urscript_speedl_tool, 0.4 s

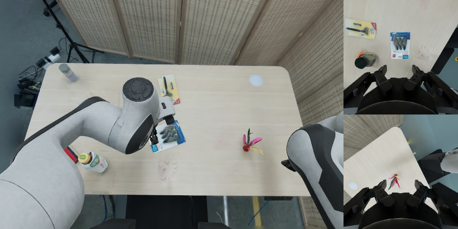R 401 620 125, 0 100 0, -51 0 -86, 85. L -73 694 224, -1 100 3, 35 3 -94, 78. Camera 882, 1 92 38, 100 -1 0

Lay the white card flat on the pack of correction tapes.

speedl(in_tool([0.000, 0.000, 0.000, 0.00, 0.00, 0.00]), a=5) # right
rq_move(1) # right
speedl(in_tool([-0.001, 0.000, 0.000, 0.00, 0.01, 0.01]), a=5) # left
rq_move(22) # left
